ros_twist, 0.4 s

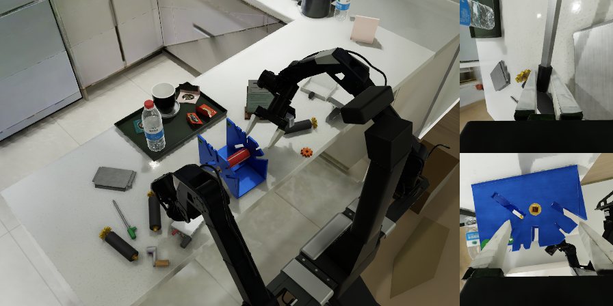R 405 -83 109, -7 74 -67, -99 5 16, 98. L 436 244 64, 61 -36 -70, -78 -12 -62, 19. Camera -235 649 1148, 48 -45 -75, -69 -73 0

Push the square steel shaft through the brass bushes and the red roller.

right_twist: {linear: {x: 0.000, y: 0.000, z: 0.000}, angular: {x: 0.00, y: 0.00, z: 0.00}}
right_gripper: {position: 0.099}
left_twist: {linear: {x: 0.000, y: 0.001, z: -0.001}, angular: {x: 0.01, y: 0.00, z: 0.00}}
left_gripper: {position: 0.003}
